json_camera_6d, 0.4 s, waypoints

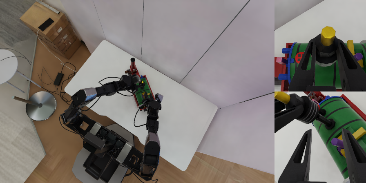R 76 18 1106, -14 -74 66, 79 32 52, 40. L 31 -55 1115, 81 -15 56, 34 91 -25, 27. Camera 1323, 0 -26 -97
{"right": {"position": [0.076, 0.018, 1.106], "rotation": [0.597, -0.592, -0.541, 0.790, 0.317, 0.525], "gripper": 0.040}, "left": {"position": [0.031, -0.055, 1.115], "rotation": [0.475, -0.391, -0.788, 0.336, 0.909, -0.248], "gripper": 0.027}}

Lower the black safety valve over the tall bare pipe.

{"right": {"position": [0.076, 0.019, 1.107], "rotation": [0.596, -0.597, -0.538, 0.792, 0.322, 0.520], "gripper": 0.040}, "left": {"position": [0.033, -0.051, 1.121], "rotation": [0.469, -0.386, -0.794, 0.330, 0.911, -0.247], "gripper": 0.000}}
